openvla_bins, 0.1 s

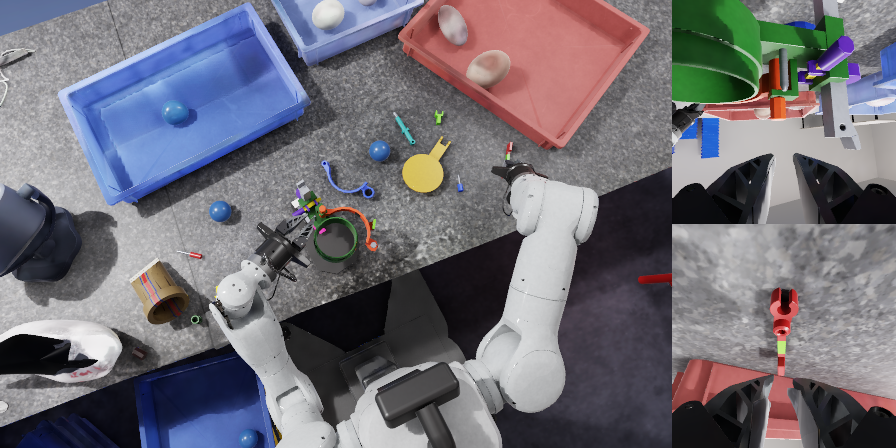R 519 -184 1272, 14 -49 86, -98 -20 4, 17. L -69 -11 1049, 56 -65 51, -79 -61 9, 13. Camera 1257, 0 -24 -97

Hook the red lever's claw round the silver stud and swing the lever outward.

129 128 129 128 128 128 53 128 128 128 128 128 128 40
